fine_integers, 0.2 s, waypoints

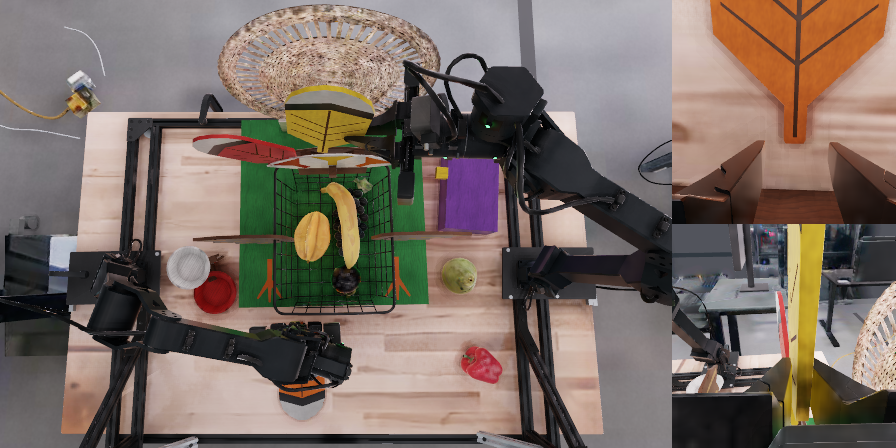R 188 -31 417, 8 98 -18, 100 -8 1, 6. L -123 74 57, 0 1 -100, -4 100 1, 32. Camera -2 -3 920, 13 -1 -99, 0 -100 1
18808,-3088,41655,-14008,-13012,-11865,570,-12336,7383,5682,-561,31384,102,3157

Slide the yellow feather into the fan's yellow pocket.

20169,-3853,41377,-13756,-14378,-10869,0,-12313,7361,5650,-567,31391,89,3220
